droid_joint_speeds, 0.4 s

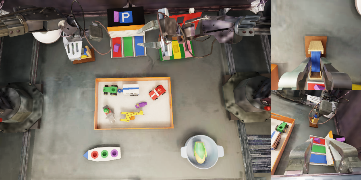R joints -39 4 39 -66 -37 24, 204 -37 168, 7 93 -37, 93 8 36, 33. L joints 39 7 28 2 56 32, 220 213 56, 1 -1 -100, 99 13 1, 19. Camera -108 -17 725, 22 1 -98, -4 -100 -2

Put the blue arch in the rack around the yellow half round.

[0.00, 0.00, 0.00, 0.00, 0.00, 0.00, 0.47, 0.01, 0.04, 0.01, 0.00, -0.05, 0.00, 0.88]
